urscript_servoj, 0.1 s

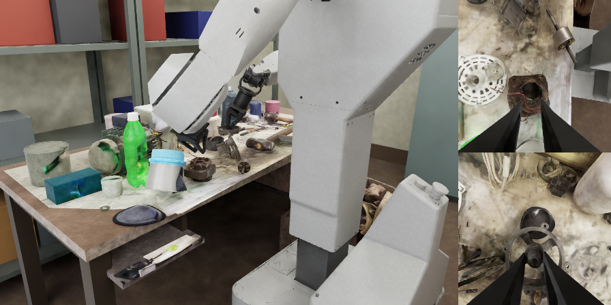R joints -50 -48 90 112 -96 -32 -46, 473 -72 97, 39 23 -89, 48 -88 -1, 26. L joints -19 56 -16 -122 -8 31 57, 325 220 104, 7 -46 -89, -99 -14 -1, 27. Camera -489 942 463, 65 -69 -32, -73 -69 0
servoj([-0.8794, -0.8460, 1.5708, 1.9470, -1.6772, -0.5545, -0.8018]) # right
rq_move(181) # right
servoj([-0.3316, 0.9729, -0.2729, -2.1249, -0.1349, 0.5482, 1.0025]) # left
rq_move(179) # left

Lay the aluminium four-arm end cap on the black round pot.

servoj([-0.8797, -0.8428, 1.5701, 1.9483, -1.6799, -0.5534, -0.8192]) # right
rq_move(254) # right
servoj([-0.3324, 0.9877, -0.2805, -2.1269, -0.1178, 0.5425, 0.9722]) # left
rq_move(177) # left
